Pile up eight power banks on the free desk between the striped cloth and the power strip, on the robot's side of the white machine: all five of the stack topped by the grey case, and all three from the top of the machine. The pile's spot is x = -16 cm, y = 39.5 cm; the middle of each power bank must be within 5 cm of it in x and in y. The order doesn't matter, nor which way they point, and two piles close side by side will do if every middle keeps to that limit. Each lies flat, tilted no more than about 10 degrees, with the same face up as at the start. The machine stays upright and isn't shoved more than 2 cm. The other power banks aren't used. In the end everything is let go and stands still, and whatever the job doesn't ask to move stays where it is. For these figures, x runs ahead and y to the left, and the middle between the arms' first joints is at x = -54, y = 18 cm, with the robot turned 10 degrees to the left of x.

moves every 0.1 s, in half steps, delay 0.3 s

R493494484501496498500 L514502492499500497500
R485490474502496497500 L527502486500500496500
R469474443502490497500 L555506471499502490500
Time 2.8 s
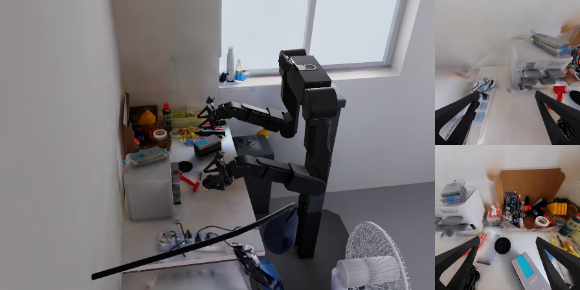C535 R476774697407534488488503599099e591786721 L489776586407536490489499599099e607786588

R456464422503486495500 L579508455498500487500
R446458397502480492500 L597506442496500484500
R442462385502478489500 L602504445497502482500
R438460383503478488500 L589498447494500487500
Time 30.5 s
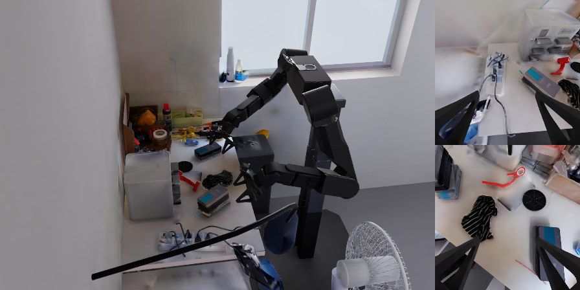C535 R500809690452578460436500577099e567755770 L521781571418557493491500600100e635776575

R500514627505508503500
R495526593505508499500
R487538574509506494500
R473548540510506492500
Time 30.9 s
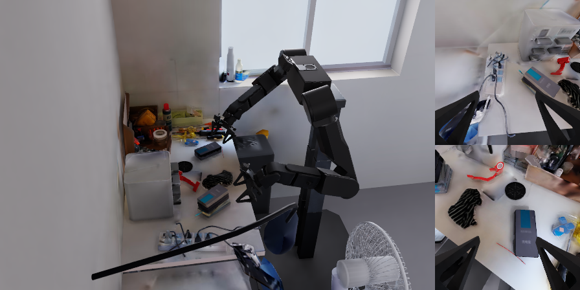C535 R500809712447574458438501579099e575742782 L521781571418557493491500600100e635776575

R461552518512506488500e478544470
R462540493507504493500
R472532492505504496500
R482514506507502497500
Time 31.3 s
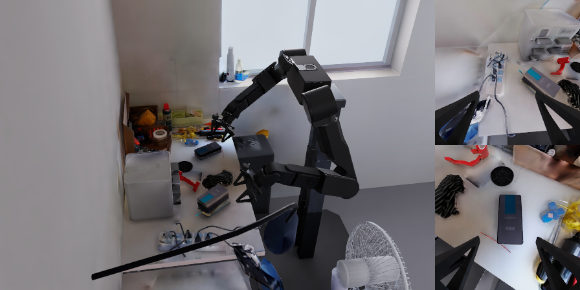C535 R498817724450579463441500581099e575739783 L521781571418557493491500600100e635776575

R487502511
R492496509
R496498507
R496498507
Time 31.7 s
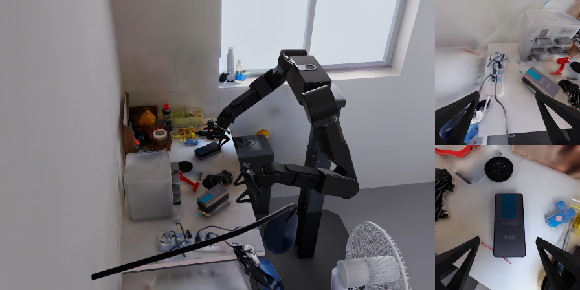C535 R495823722453582466442501582099e572746779 L521781571418557493491500600100e635776575

R496498507
R496498507
R496498502
hold
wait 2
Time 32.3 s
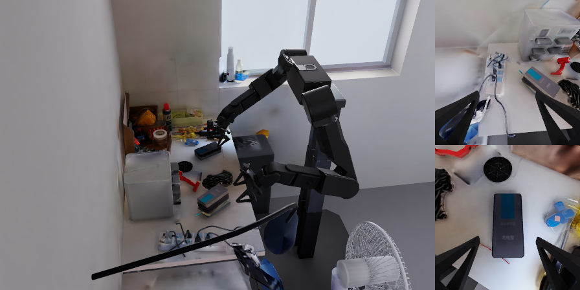C535 R494823722453582467442500582099e572746778 L521781571418557493491500600100e635776575

hold
R490516494
R481532486
R485528486
R491530480
R489530487
R485530486
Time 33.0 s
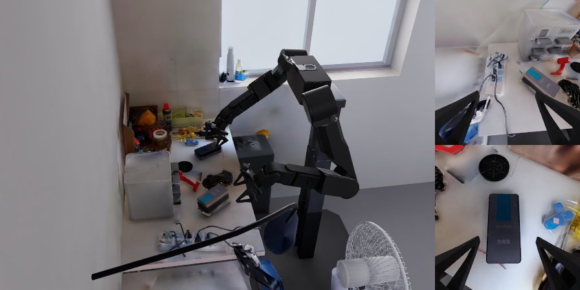C535 R491826722453582468442499582099e570748777 L521781571418557493491500600100e635776575

R495518485
R496516491
R495516492
R493518489
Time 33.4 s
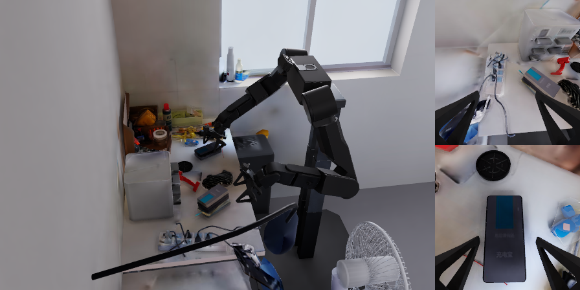C535 R489830720453582468442499582099e567752773 L521781571418557493491500600100e635776575

R497516486
R496516488
R495516490
R495512490
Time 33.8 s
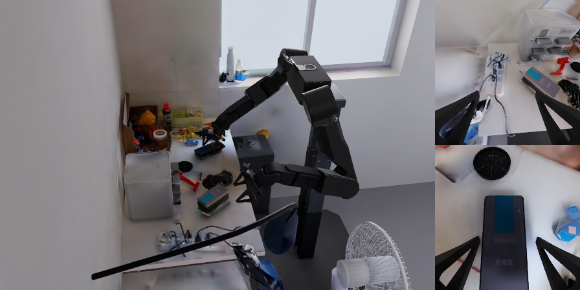C535 R488833719453582468442499582099e566753771 L521781571418557493491500600100e635776575

R500508493
R501504494
R503502495
R501502494
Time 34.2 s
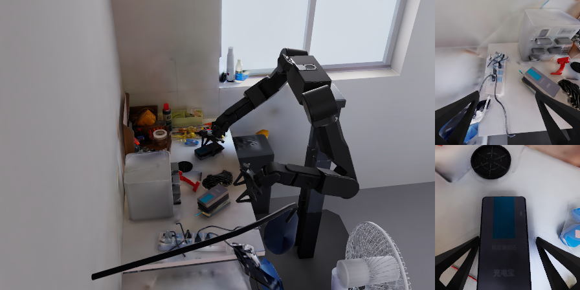C535 R486835718453582468443499582099e565755770 L521781571418557493491500600100e635776575

R501502494
R501502494
R502502497
hold
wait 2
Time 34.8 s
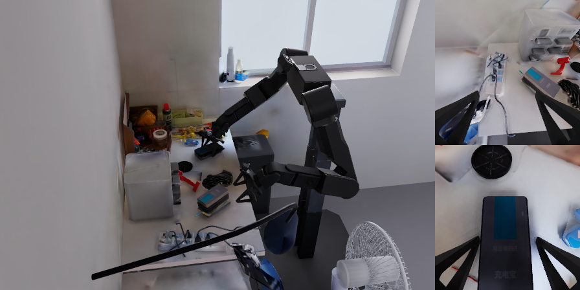C535 R487835717453582468442499582099e565755769 L521781571418557493491500600100e635776575

R500500500500498500460
R501500498500498500460
R499500502502500501460
R499498502502500501460
R500498500500500500460
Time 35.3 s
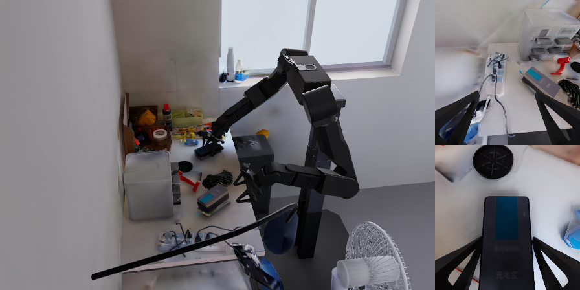C535 R487835717454582467441500581067e565755769 L521781571418557493491500600100e635776575

R498498499499500502460
R500470500
R500444500
R500420493
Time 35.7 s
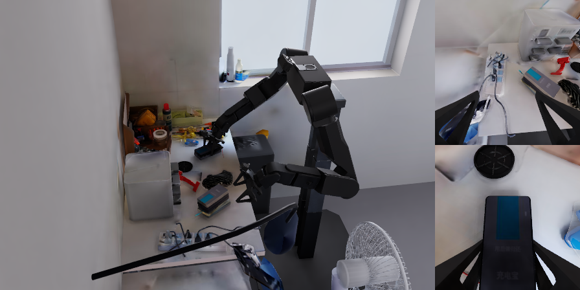C535 R487835717453582467441499581067e565755770 L521781571418557493491500600100e635776575

R494406494497498505490
R495436492497498505490
R500466488495496504490
R504488490
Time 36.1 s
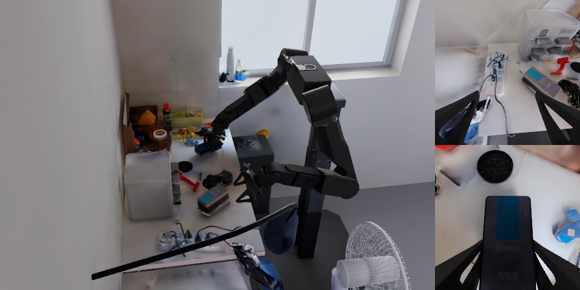C535 R487828718455584469442499582067e565752772 L521781571418557493491500600100e635776575

R502490492
R502490492
R502490492
R502490492
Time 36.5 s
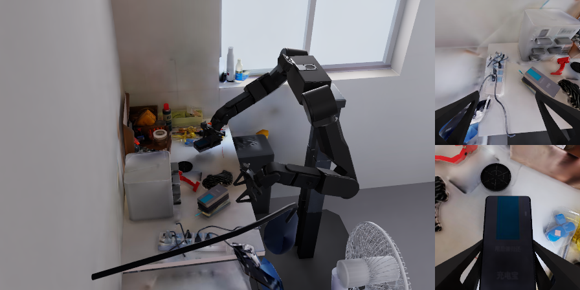C535 R486823717454583468442499581067e566750774 L521781571418557493491500600100e635776575

R501492498
R499496502
hold
hold
hold
